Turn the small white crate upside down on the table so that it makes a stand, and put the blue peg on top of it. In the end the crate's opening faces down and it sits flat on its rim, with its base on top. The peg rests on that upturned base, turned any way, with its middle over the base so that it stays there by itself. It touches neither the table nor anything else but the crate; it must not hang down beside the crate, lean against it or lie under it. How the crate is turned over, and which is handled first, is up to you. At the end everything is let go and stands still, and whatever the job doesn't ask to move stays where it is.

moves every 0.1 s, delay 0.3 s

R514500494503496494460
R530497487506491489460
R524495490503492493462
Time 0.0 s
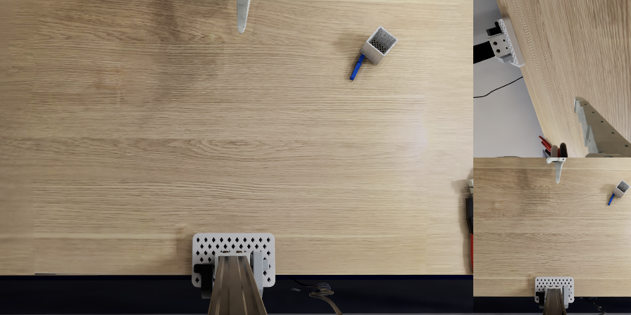C581 R503673325499559420528577557115

R525495492504493492481
R534495490506493489492
R527496493504494492500
R527497496506495493500
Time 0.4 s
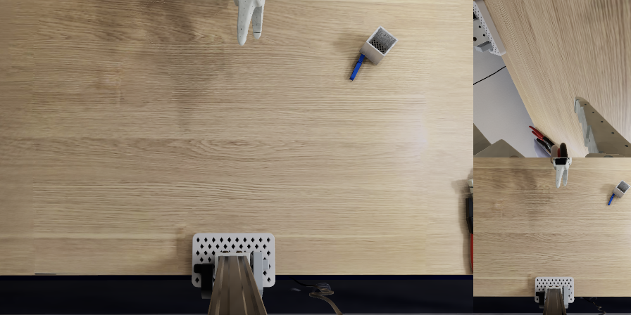C581 R511674322510568427532567567071

R536498497510495491500
R527497498507496494500
R527498501508497494500
R535499503511499492500
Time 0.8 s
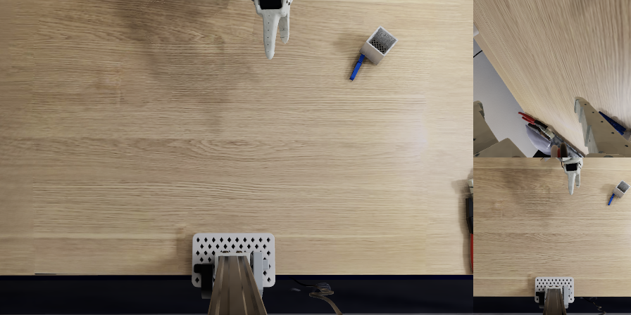C581 R523675320523574437536554577066

R528499504509498495500
R528500506510500496500
R534501509515502495500
R525500507509501497500
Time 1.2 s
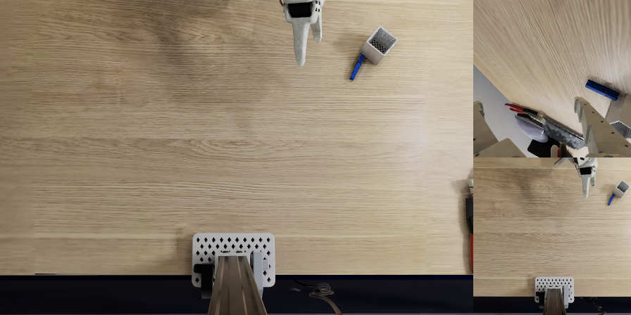C581 R534674320532579447540540583066

R523500508509503497500
R527502512513506497500
R521500509509502499500
R517500508507503499500
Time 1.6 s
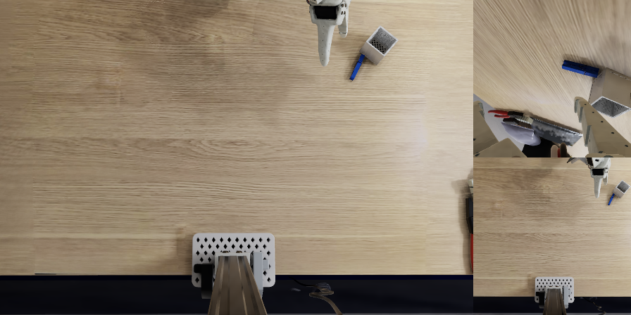C581 R544675323535585460546522586066

R517501510509506499500
R517501510508504500500
R513500506505502500500
R510500506504503500500
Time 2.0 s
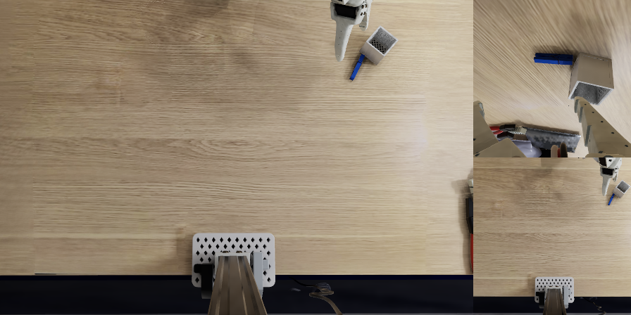C581 R552677326533589470554508584066

R509500506504504500500
R510500507504503500500
R509500507504503500500
R509500506503502500500
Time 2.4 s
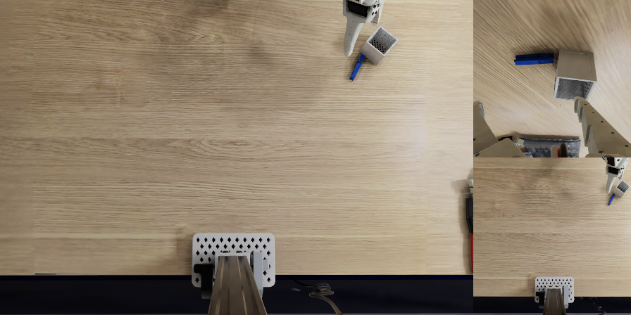C581 R556677328531592475560501580066

R509500506503503500500
R506499505
R504499503
R503499503
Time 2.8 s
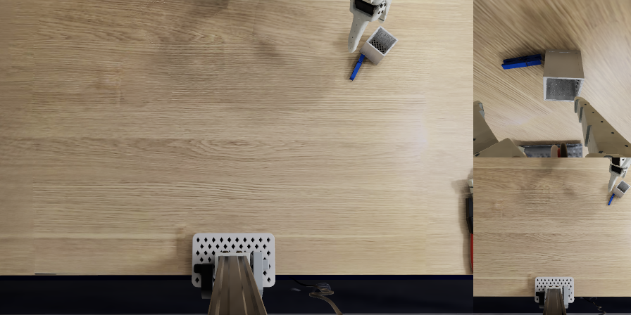C581 R558678330530593479566497575066

R503499503
R503498502
R503498503
R502499502
hold
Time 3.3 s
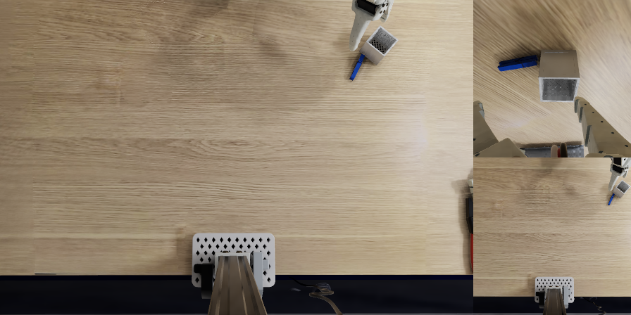C581 R559678331529593479566496575066

hold
hold
hold
hold
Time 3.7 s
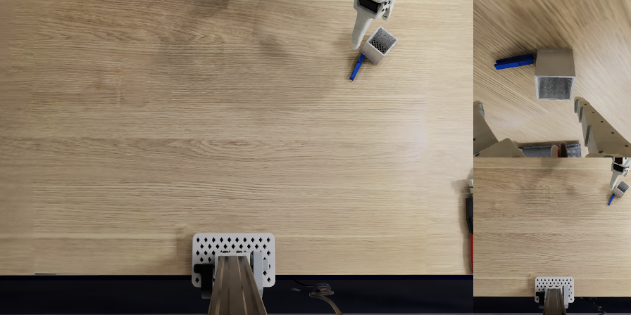C581 R560678331530593480566495575066

R507508500500499500500
R513515499500499499500
R510510499
R508507496498499497500
R507510495498499497500
R506511495
R505509496
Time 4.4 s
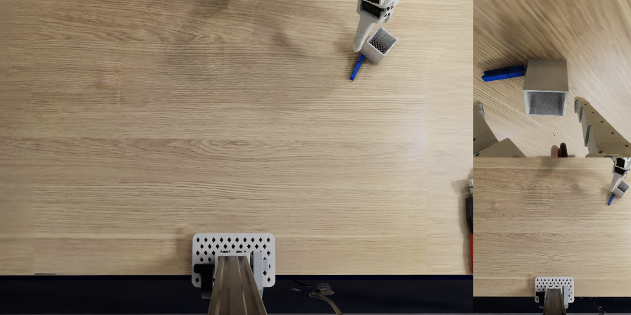C581 R562683332527595483565495576066

R505507496
R505505496
R505504496
R505505496
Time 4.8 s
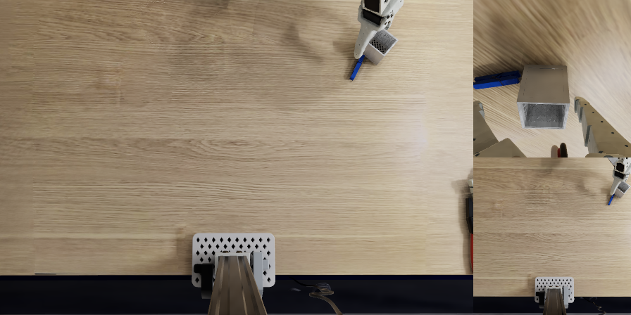C581 R563688331527595482565495576066

R505505496
R504502497
R503499497
R503498497
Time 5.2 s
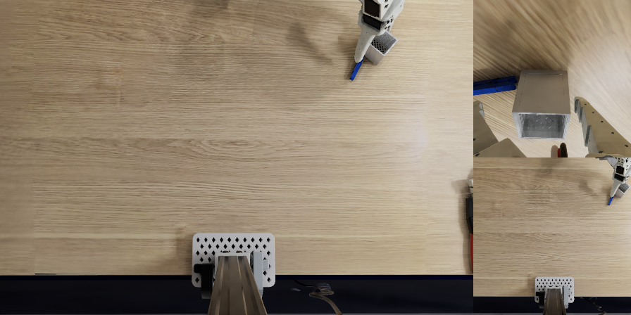C581 R564690331527595483565495576066

R503498497
R503499498
R503499498
R502499498
hold
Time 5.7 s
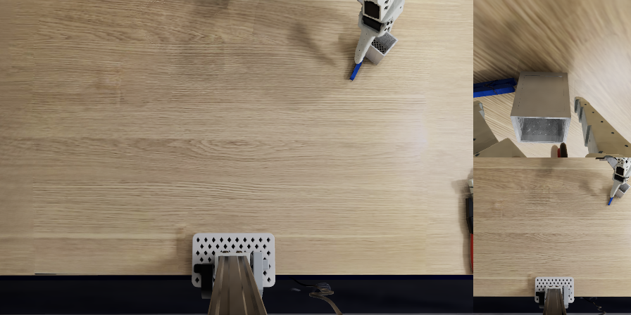C581 R564691330527594482565495576066

hold
R500500500500500500460
R500500500500500500460
R501500500500500500460
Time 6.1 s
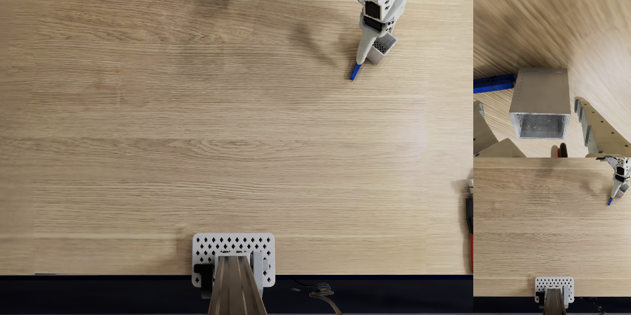C581 R565691330529594481565495576066

R500500500500500500462
R500500500500500500462
R500500500500500500462
R487483508499500498490
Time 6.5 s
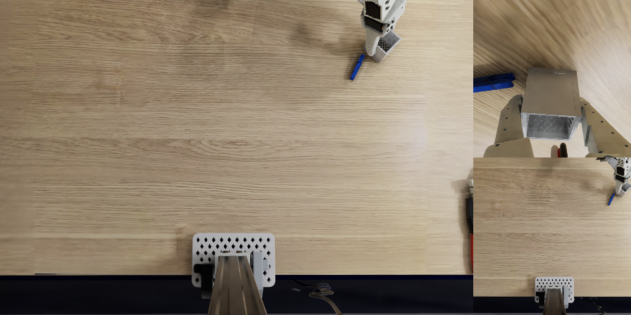C581 R565691330529594481565495576039

R474466517497500495490
R483476512497500496490
R495495504
R499501501
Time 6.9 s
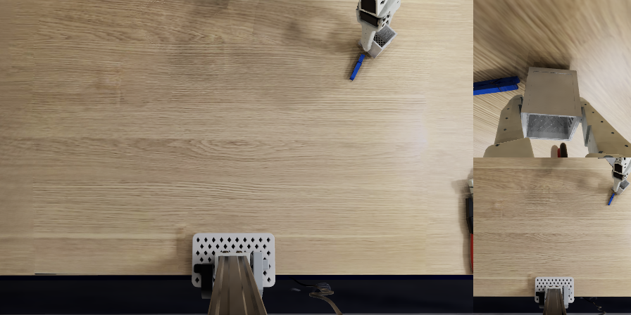C581 R561686332530593480565495576039

R499501501
hold
hold
hold
hold
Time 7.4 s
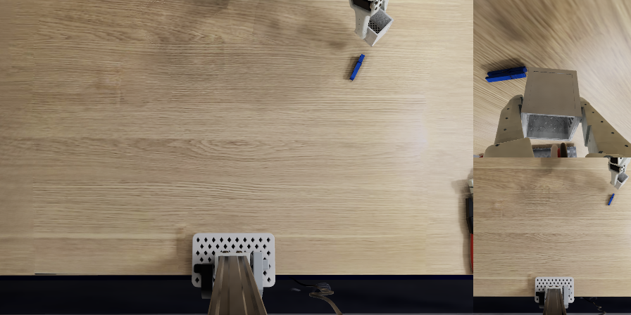C581 R559682334534592478565494576039

R500500501491481503490
R500500500481462505490
R500499500478458506490
R500498500478458507490
R501498500477459507490
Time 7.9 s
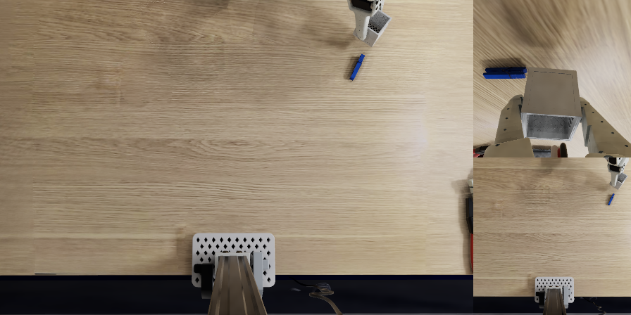C581 R559683334534591478548504588039

R501498499476460507490
R500498499475462508490
R499498498475462509490
R499498498474463510490
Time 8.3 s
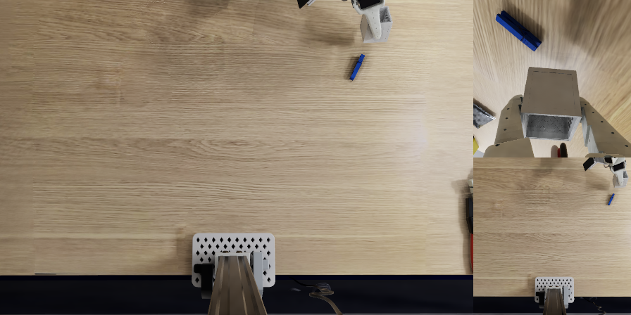C581 R559683334541587473482537591039

R500498499473464509490
R500498498472464510490
R499499498472465511490
R499498497471466511490
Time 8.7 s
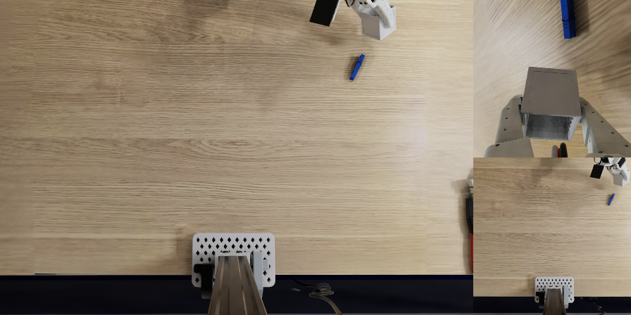C581 R560683335548582469431557544039

R499498497470467512490
R499498497469467513490
R499498497469468513490
R499497497468469513490
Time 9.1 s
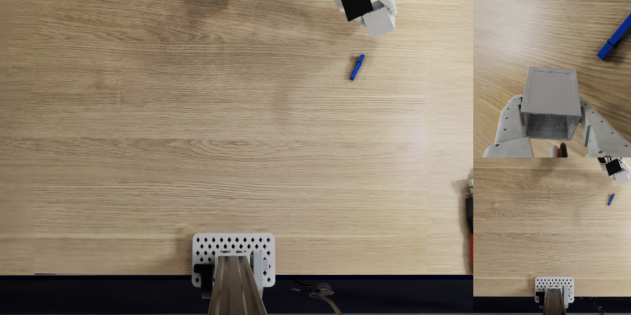C581 R560683335554576464416547473039

R499497497467469514490
R487499487480491506490
R475500478492511496490
R480500484496511496490
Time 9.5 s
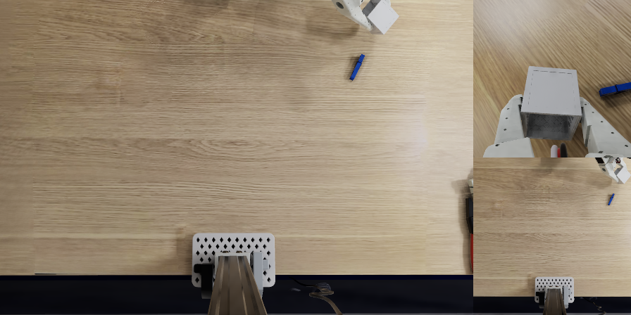C581 R560682335560570460441505420039

R479502486496511496490
R472502482494515495490
R478503488497511497490
R478502489496511496490
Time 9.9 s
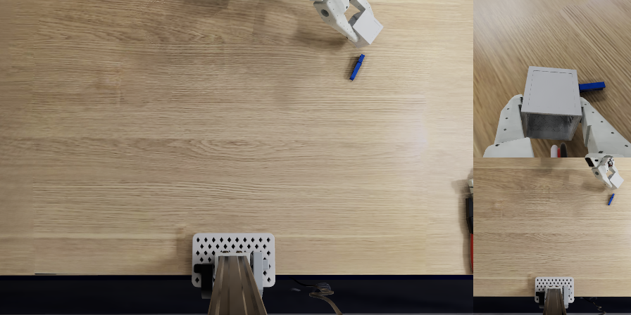C581 R553683329558563448437493422039

R471502486493514495490
R478504491496510498490
R481506495497509498490
R479505493495510497490
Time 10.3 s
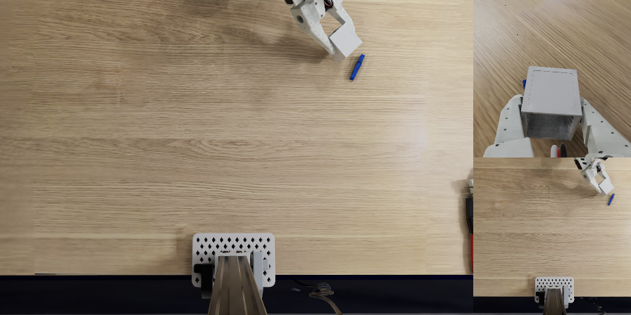C581 R544683323552553433424493435039

R479507495497510498490
R486504496498507499490
R489506497498505499490
R490507497496505498490
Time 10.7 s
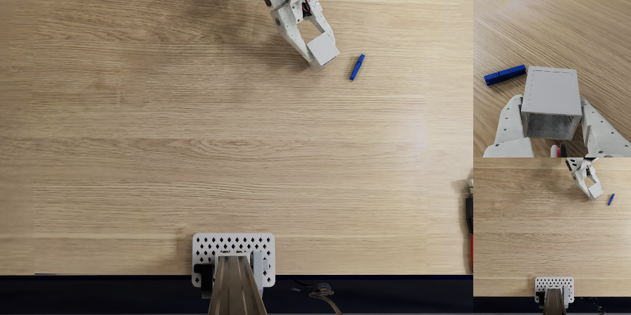C581 R536684321545545423416492446039

R491508498497504499490
R493505497497504499490
R493504495497504499490
R493504496497504498490
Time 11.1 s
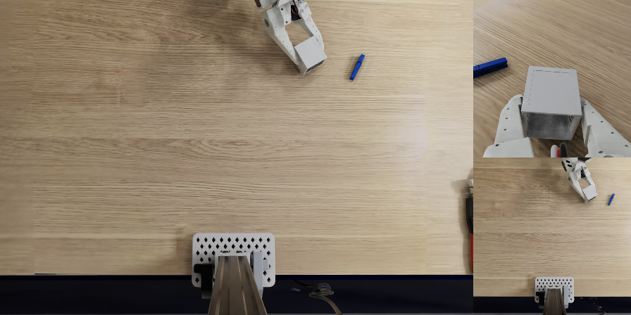C581 R532687320541541419412492452039

R493504496497504498490
R494503497497503499490
R497501497
R498501498
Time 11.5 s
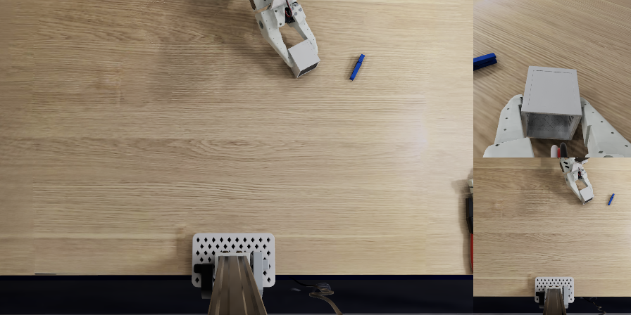C581 R529689320538537415410492456039

R498500498
R498500498
R498501498
hold
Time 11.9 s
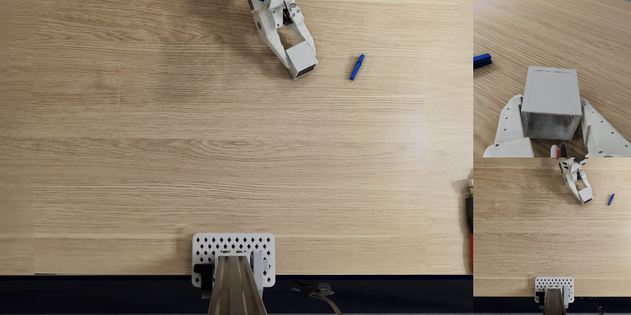C581 R529689319537535414410492457039

hold
hold
hold
R500500500500500500523
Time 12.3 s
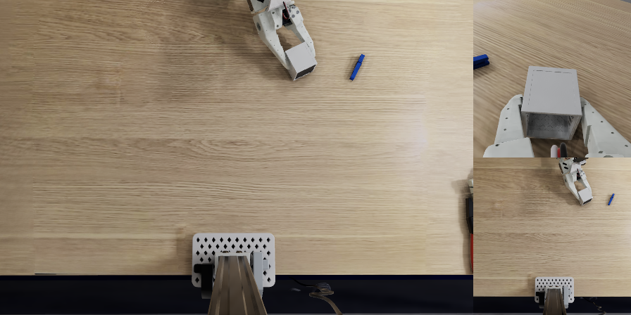C581 R528689319537535414409492458039

R500500500500500500523
R500500500500500500520
R500500500500500500505
hold
hold
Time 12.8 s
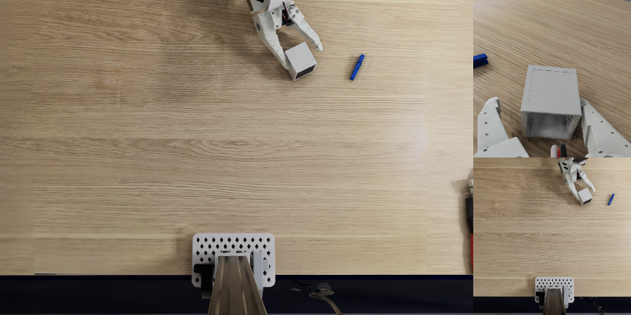C581 R528689319536535414409492459058

hold
R497500500507501502500
R495499500514503505500
R497498500517502506500
R500498498517501506500
R500499499516500506500
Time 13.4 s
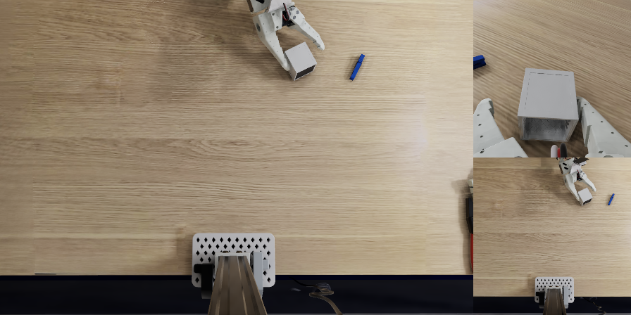C581 R528689318535540415409492459060

R501498498515500505500
R500500499516501505500
R500499499515500505500
R500500500516500506500
